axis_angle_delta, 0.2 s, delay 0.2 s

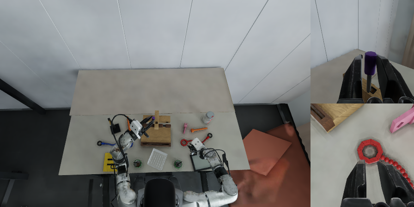R 302 -198 56, 50 51 -70, 71 -70 -1, 14. L 361 39 352, 69 -72 5, -72 -69 1, 14. Camera 78 22 1104, 44 1 -90, 3 -100 1

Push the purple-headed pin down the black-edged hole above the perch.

right position: 0.0 0.0 0.0; gripper: 1.5
left position: 0.2 -1.8 -0.3; rotation: -0.78 -0.60 0.17 2.1; gripper: 0.0
